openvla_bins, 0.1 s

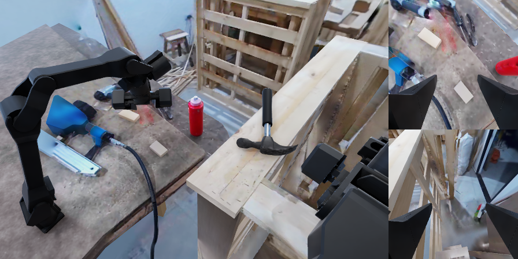R 308 98 380, 63 2 77, 65 53 -54, 86. L -172 -77 756, -8 31 95, 99 -6 10, 64. Camera 651, 0 -71 -71

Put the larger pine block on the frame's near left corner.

128 128 128 128 128 128 255 116 126 145 125 112 110 193
